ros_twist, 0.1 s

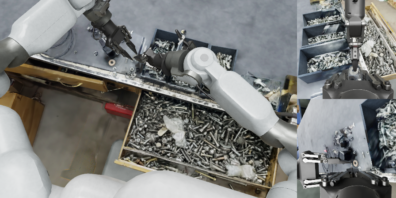R 507 186 120, 19 74 -64, -17 -62 -77, 2. L 512 195 125, -16 -62 -77, -97 26 -1, 30. Camera 105 16 1010, 28 8 -96, 29 -96 0

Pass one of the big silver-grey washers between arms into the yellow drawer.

right_twist: {linear: {x: -0.062, y: -0.104, z: 0.064}, angular: {x: 0.00, y: 0.00, z: 0.00}}
right_gripper: {position: 0.000}
left_twist: {linear: {x: -0.001, y: 0.046, z: 0.045}, angular: {x: 0.05, y: 0.00, z: -0.02}}
left_gripper: {position: 0.029}
